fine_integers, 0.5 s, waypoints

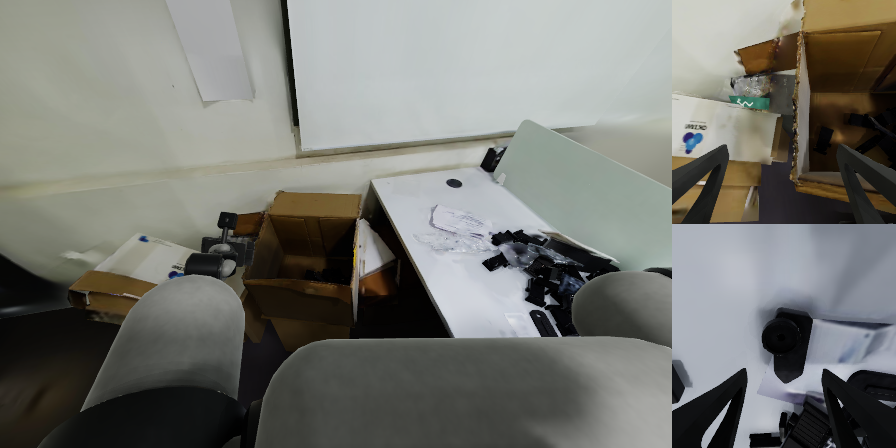R 194 -476 52, 3 -5 -100, 99 14 2, 64. L 519 379 149, 75 12 -65, 0 -98 -19, 89. Base. Camera 60 65 702, 71 1 -71, 0 -100 -2
19444,-47619,5248,20247,23299,-377,6359,51895,37860,14939,-27023,1193,-12238,8921,0,0,0

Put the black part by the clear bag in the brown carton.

19315,-47069,1284,21444,22866,111,2392,51909,37855,14924,-27096,1222,-12215,8921,-4,0,5
